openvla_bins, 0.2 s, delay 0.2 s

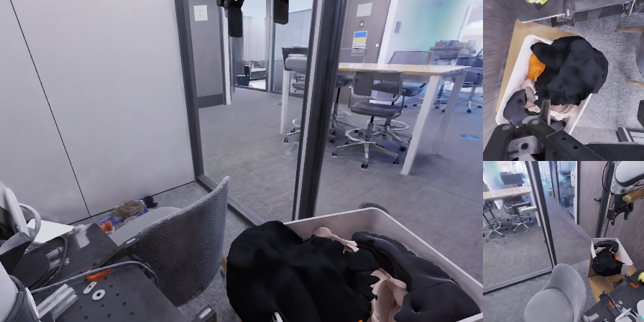R 19 -178 326, 1 96 27, -63 -21 75, 88. Camera 545, -3 -91 -42

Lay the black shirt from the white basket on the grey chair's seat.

142 157 139 132 137 130 255
